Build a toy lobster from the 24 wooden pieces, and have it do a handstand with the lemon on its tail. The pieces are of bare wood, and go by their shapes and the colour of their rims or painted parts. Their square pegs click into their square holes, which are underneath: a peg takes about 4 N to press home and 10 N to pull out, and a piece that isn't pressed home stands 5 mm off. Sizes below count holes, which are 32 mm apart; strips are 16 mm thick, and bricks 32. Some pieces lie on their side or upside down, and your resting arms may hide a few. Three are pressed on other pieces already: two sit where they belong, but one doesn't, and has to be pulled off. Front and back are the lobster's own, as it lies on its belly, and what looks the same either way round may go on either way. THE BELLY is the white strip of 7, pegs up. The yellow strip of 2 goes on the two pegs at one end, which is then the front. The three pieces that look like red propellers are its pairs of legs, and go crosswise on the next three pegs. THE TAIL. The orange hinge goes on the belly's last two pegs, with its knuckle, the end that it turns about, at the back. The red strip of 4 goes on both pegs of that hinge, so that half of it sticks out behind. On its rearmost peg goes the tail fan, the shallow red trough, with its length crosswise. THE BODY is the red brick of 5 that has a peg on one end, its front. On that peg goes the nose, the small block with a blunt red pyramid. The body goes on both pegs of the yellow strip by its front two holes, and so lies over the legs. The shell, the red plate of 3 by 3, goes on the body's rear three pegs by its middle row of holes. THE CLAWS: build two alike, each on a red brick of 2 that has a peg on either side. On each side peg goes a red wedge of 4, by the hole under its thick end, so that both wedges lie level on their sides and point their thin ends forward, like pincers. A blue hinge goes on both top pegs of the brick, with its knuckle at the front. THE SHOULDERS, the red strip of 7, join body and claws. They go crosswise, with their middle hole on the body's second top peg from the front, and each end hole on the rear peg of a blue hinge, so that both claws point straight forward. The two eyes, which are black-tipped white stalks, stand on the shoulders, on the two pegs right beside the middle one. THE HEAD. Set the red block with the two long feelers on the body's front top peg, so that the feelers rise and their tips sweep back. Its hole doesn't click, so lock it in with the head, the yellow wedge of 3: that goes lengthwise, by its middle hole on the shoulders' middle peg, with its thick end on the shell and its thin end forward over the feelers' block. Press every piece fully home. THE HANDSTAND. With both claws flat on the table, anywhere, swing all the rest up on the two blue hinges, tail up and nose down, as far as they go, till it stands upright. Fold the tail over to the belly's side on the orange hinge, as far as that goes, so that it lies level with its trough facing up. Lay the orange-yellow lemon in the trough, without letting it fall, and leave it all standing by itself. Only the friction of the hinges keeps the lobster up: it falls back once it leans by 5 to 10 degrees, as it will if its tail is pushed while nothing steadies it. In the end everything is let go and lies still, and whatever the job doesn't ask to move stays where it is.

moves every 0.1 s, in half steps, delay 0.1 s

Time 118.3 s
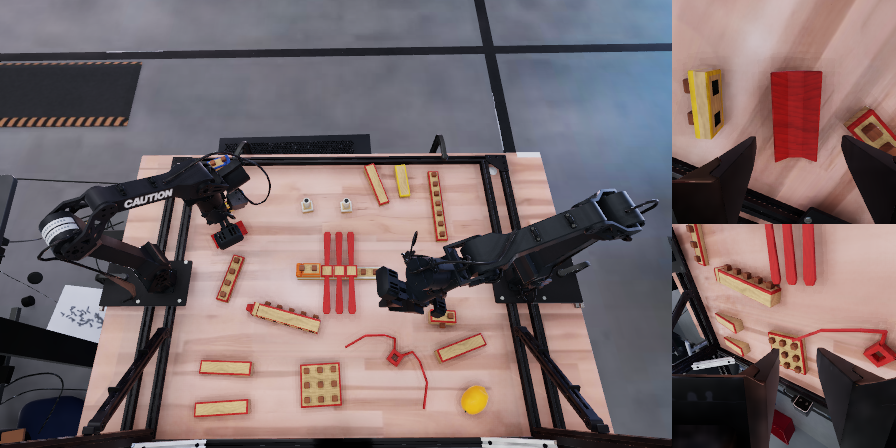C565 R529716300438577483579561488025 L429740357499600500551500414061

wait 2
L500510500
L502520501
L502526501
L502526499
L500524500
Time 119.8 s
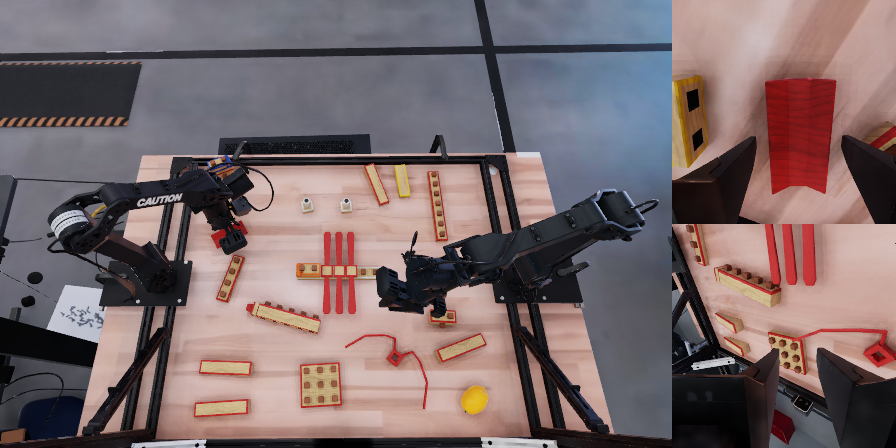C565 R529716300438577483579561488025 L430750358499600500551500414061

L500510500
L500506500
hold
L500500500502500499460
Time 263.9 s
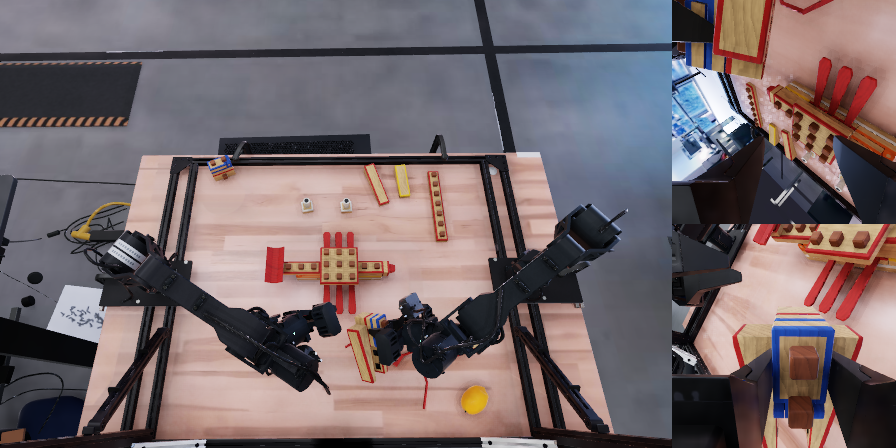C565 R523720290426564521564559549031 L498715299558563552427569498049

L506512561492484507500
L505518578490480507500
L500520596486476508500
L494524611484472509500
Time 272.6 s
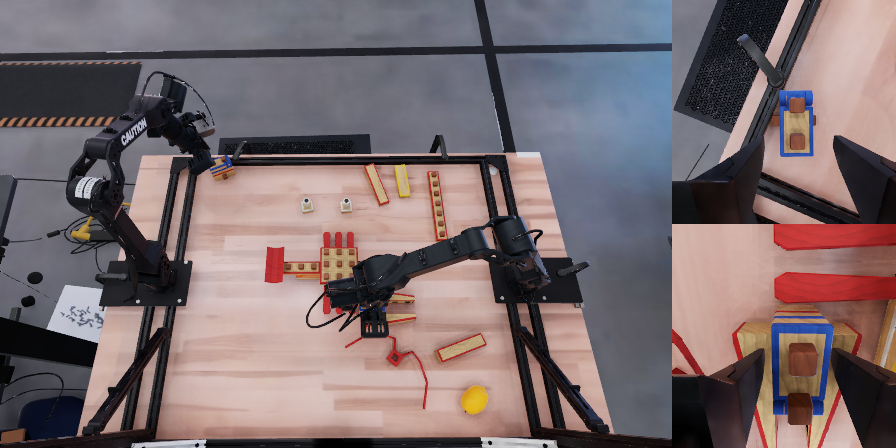C565 R524747308500600499498501600047 L415732409531594514542500409049

hold
hold
hold
R500468508501504502500
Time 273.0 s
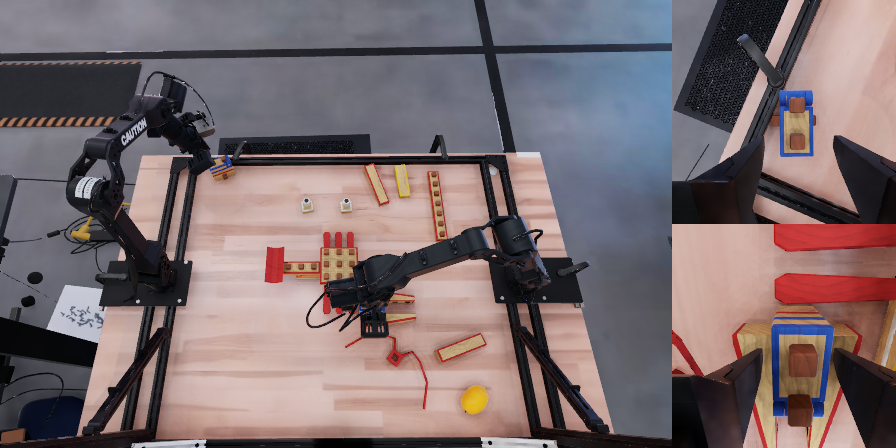C565 R524747308500600499498501600049 L415732409531594514542500409049

R501438516501506502500
R500418534502514506500
R500418548504520507500
R500420567505528511500
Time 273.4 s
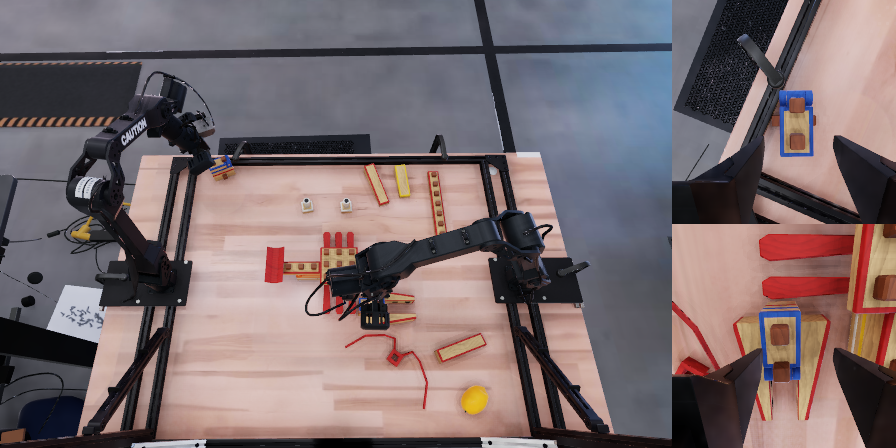C565 R524735313498600500505500600049 L415732409531594514542500409049

R501424579506532513500
R504438574505530511500
R505448563505526509500
R504472534504514505500
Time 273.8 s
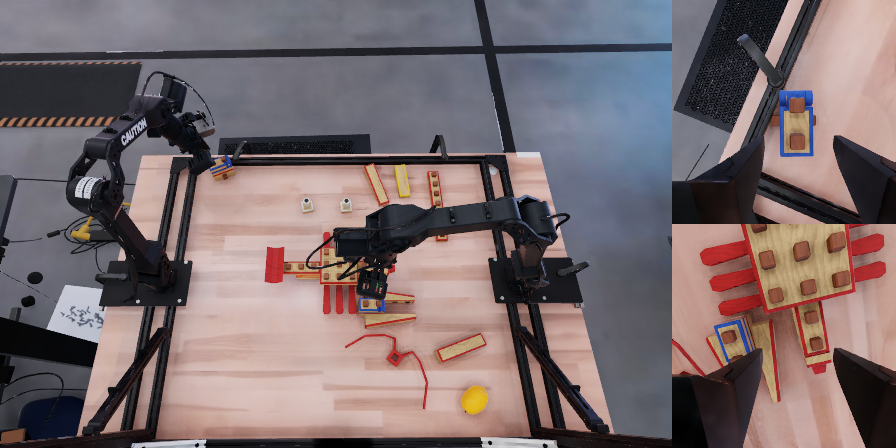C565 R524721327491599506525497597049 L415732409531594514542500409049

R500490513
hold
hold
hold
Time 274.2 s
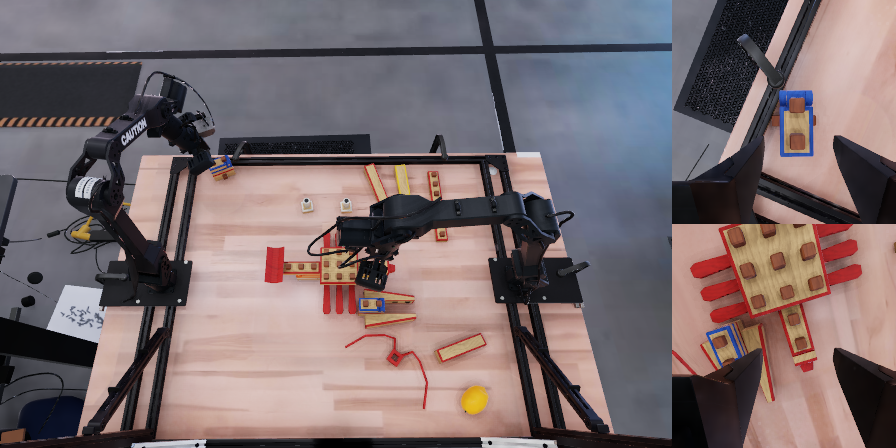C565 R524718330489599507529496596049 L415732409531594514542500409049

hold
R497506509501504502500
R483516541502514506500
R470532587505530511500
R462542631510544518500
R468550664513556521500
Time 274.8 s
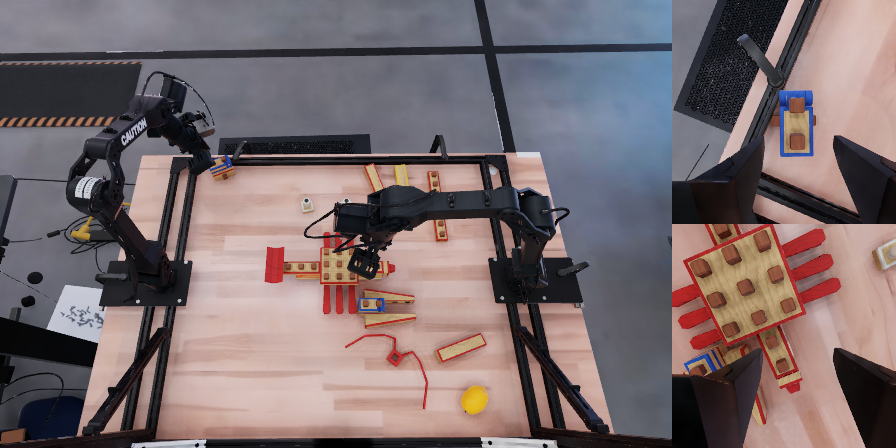C565 R520723341485598512542496591049 L415732409531594514542500409049

R484554687515562523500
R505556701515566523500
R525554697515564523500
R543546683517560520500
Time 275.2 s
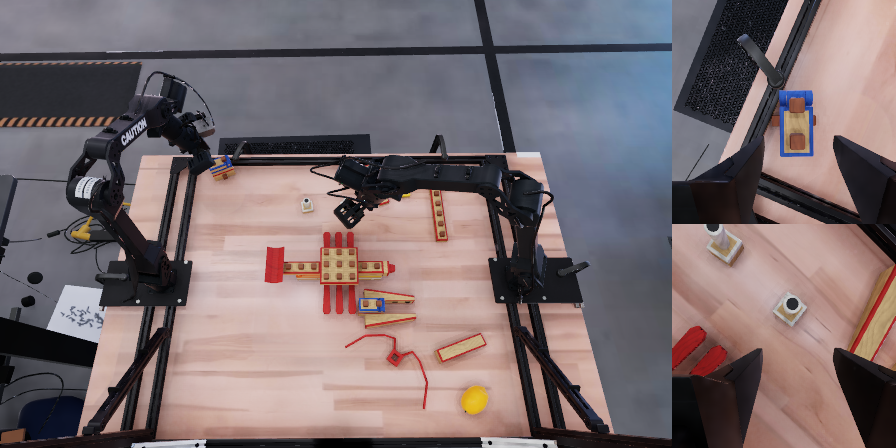C565 R519734378479593530576496565049 L415732409531594514542500409049

R552540656515550516500
R549528619512540513500
R534518571506524506500
R514506527503510503500
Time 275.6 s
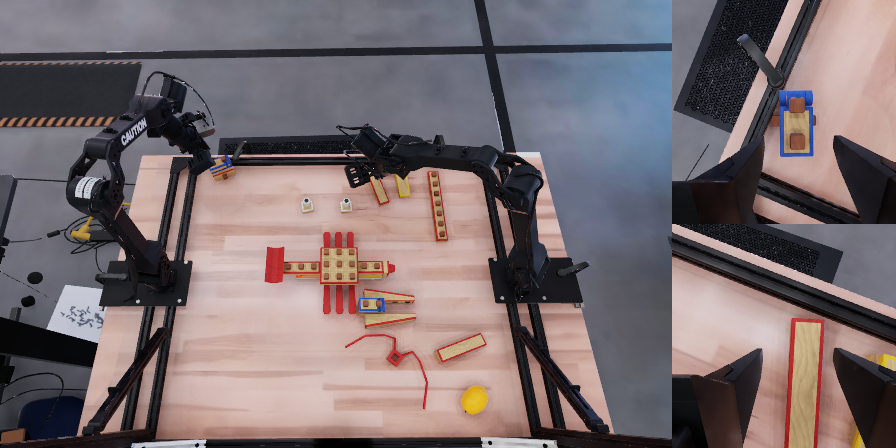C565 R528741406482587546593500537049 L415732409531594514542500409049

R503500503
hold
hold
hold
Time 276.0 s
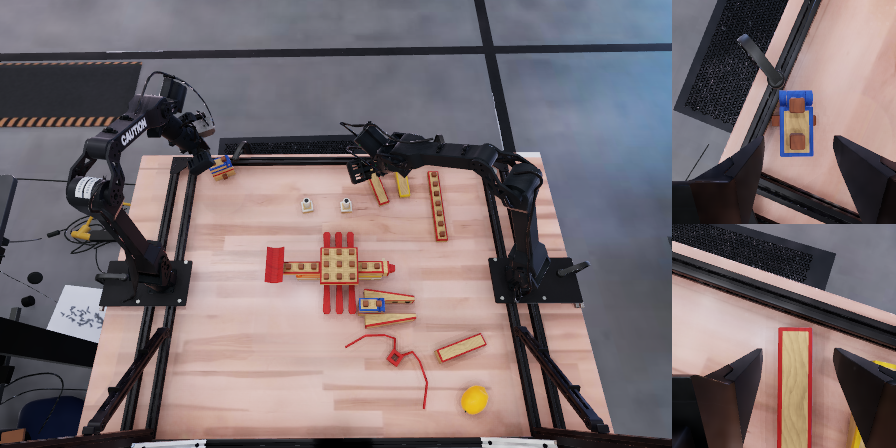C565 R529742408483587547594500535049 L415732409531594514542500409049

hold
L502512501
L507520504
L509526503
L508524506
L507524504
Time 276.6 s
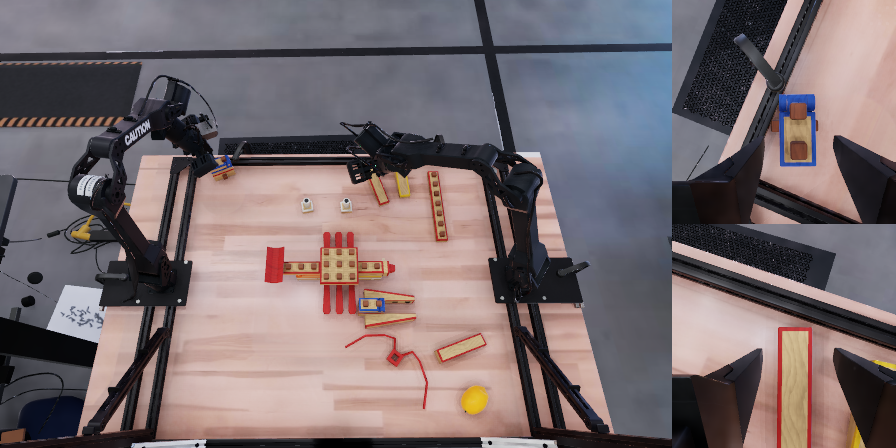C565 R529742408483587547594500535049 L416736409531594514542500409049

L507524504
L507524504
L507524504
L507524504
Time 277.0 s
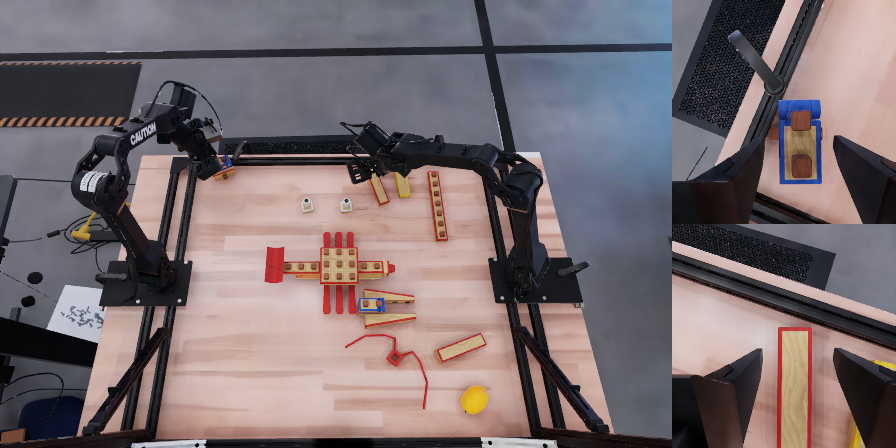C565 R529742408483587547594500535049 L418740410531594514542500409049

L507522502
L504516501
L504512501
L502512501
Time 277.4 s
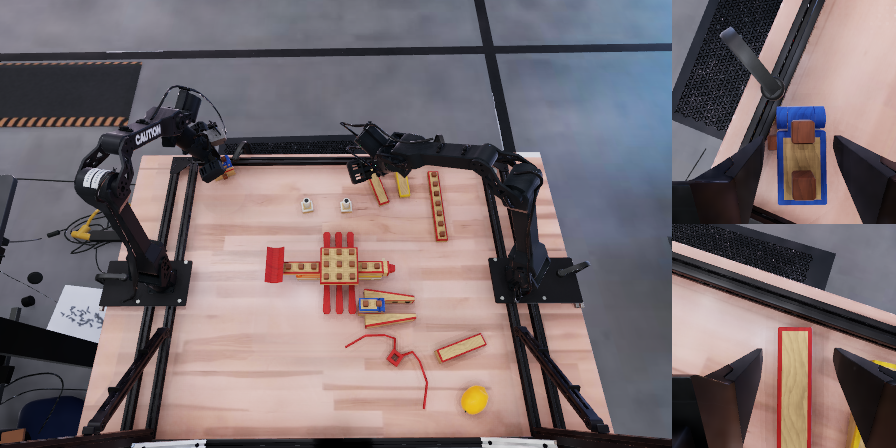C565 R529742408483587547594500535049 L419744410531594514542500409049

L505512503
L504512501
L502510501
L502510501
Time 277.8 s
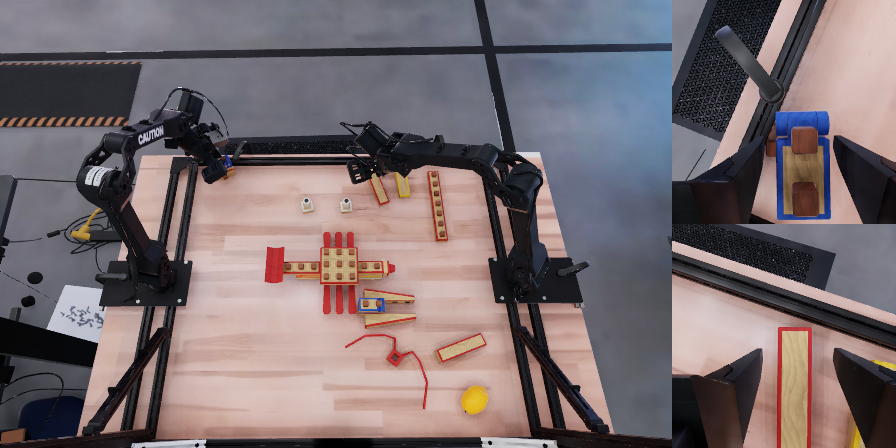C565 R529742408483587547594500535049 L420746411531594514542500409049

L502510501
L502506501
hold
L500502500500500500460
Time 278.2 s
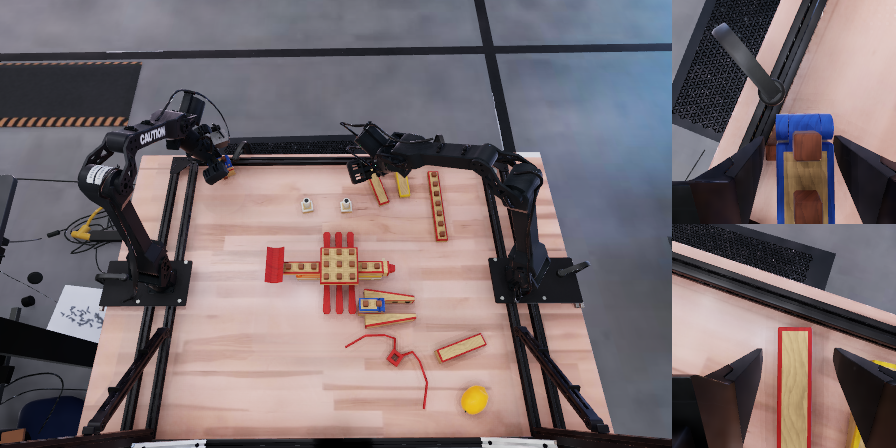C565 R529742408483587547594500535049 L420747411531594514542500409049

L500500500502500501460
L499502498500500500463
L500500500500500500470
L500500500500500500470
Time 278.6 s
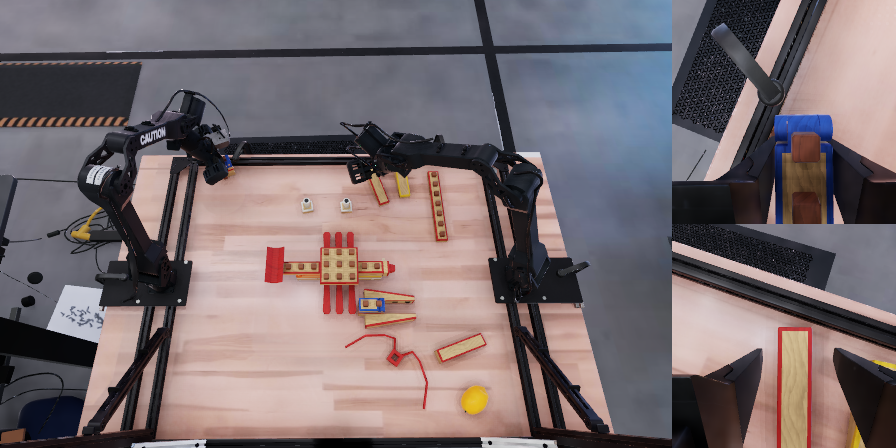C565 R529742408483587547594500535049 L420747411531594515542501409031

L500500500500500500470
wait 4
R497508505
R497514509
R495518510
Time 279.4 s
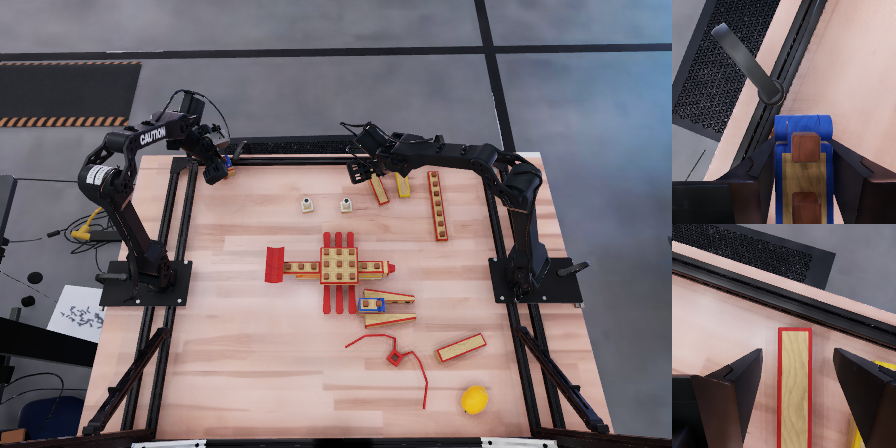C565 R529743408483587547594500534049 L420747411531594514542500409031

R495516510
R494512508
R496512507
R495512506
